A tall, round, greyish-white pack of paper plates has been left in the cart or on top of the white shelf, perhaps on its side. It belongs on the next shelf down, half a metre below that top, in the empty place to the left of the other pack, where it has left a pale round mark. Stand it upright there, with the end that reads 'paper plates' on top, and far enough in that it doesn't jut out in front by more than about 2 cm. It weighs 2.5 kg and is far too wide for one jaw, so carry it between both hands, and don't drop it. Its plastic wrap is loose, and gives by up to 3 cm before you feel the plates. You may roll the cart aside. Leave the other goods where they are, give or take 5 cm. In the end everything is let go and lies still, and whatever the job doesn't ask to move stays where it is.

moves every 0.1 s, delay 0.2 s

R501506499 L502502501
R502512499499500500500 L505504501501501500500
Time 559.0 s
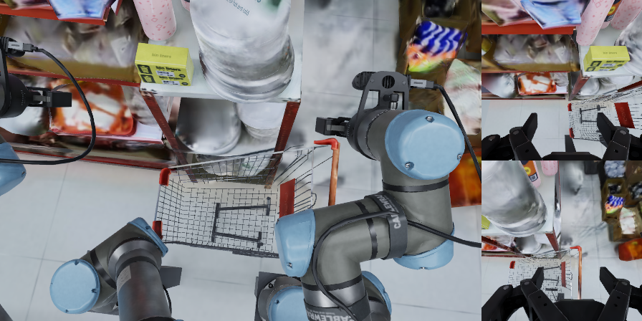C573 R561667319504589546600500492088 L409667334505589545599500489088

R503516498 L507505502
R503516499498500500500 L507505502
R503517498 L507505502501501499500
R504517499498500500500 L507506502
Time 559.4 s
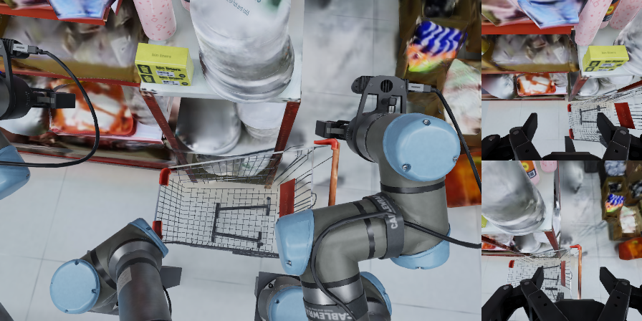C573 R562671319504589545600500492088 L411668335506589546599500488088

R503517498 L507505502502501500500
R502511499 L505503501
R502511499499500501500 L505503501
R503512499498500501500 L506504501501501499500
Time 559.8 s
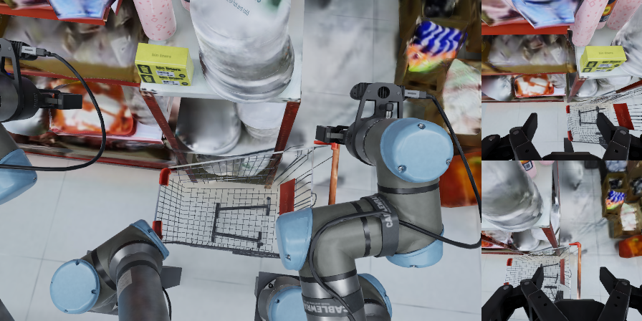C573 R563677318504590544600500492088 L413670335507588547599499487088

R504517498 L507505502
R503517498498500500500 L507505502502501499500
R503517498 L507505502
R503516499498500500500 L507505502
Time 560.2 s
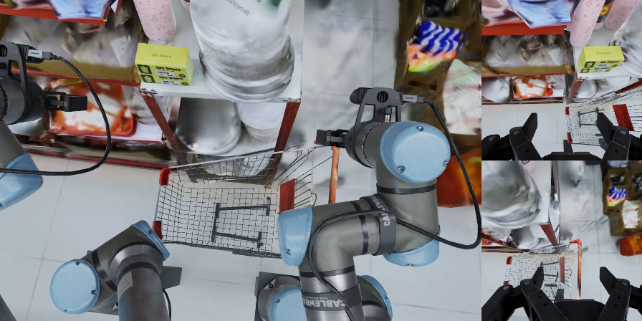C573 R564681318503591542600500492088 L415672336508587548599499486088

R503517499 L507505502501501500500
R502511499 L505503501
R502512499499500500500 L505504501
R502512499 L506503502502501500500
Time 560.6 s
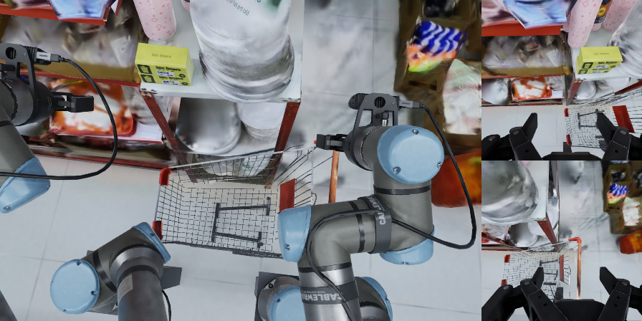C573 R565687317503592540600500492088 L418673336508587549599499485088

R503517498498500500500 L507505502
R503517498 L507505502
R503516498498500500500 L507505502501501499500
R503516499 L507506502
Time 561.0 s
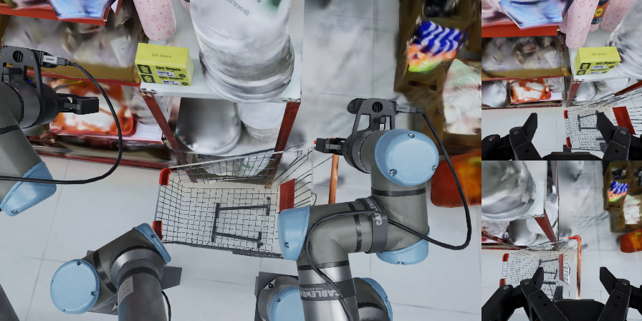C573 R566692317503592539600500492088 L420675337509586551599499484088

R503516499498501500500 L507506502502501499500
R502512499 L505503501
R502512499498500501500 L505503501
R503513498 L506503501
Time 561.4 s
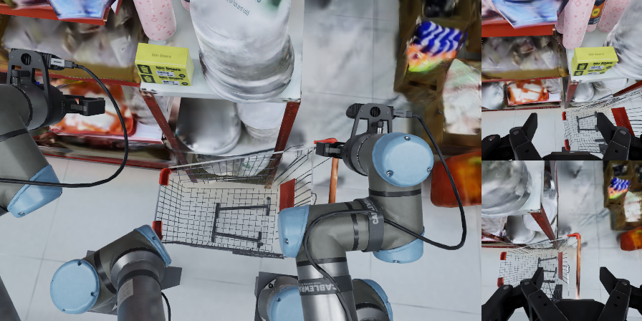C573 R567697316503593537600500491088 L422677338510585552599499483088

R504517498498500500500 L507505502501501500500
R503517498 L507506502
R504516499498500500500 L507506502502501500500
R503517499 L508505502
